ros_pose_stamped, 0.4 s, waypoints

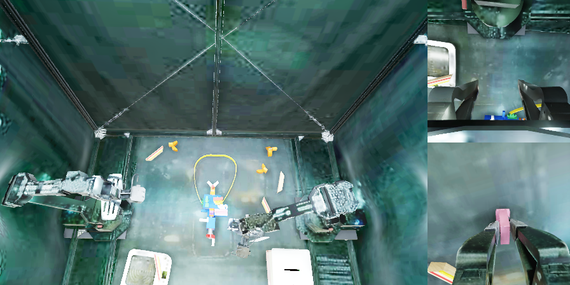R -56 -136 31, 0 0 -100, 24 97 1, 9. L 2 336 276, 1 -9 -100, 100 2 1, 51. Camera -226 20 1231, 44 -2 -90, 1 -100 2
right_pose: {position: {x: -0.0559, y: -0.1364, z: 0.0305}, orientation: {x: 0.121, y: 0.993, z: 0.002, w: 0.002}}
right_gripper: {position: 0.0090}
left_pose: {position: {x: 0.0022, y: 0.3361, z: 0.2762}, orientation: {x: 0.701, y: 0.712, z: -0.026, w: 0.035}}
left_gripper: {position: 0.0514}

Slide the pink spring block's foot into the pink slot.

right_pose: {position: {x: -0.0531, y: -0.1350, z: 0.0672}, orientation: {x: 0.165, y: 0.986, z: 0.007, w: -0.002}}
right_gripper: {position: 0.0000}
left_pose: {position: {x: 0.0021, y: 0.3361, z: 0.2762}, orientation: {x: 0.701, y: 0.712, z: -0.027, w: 0.035}}
left_gripper: {position: 0.0522}
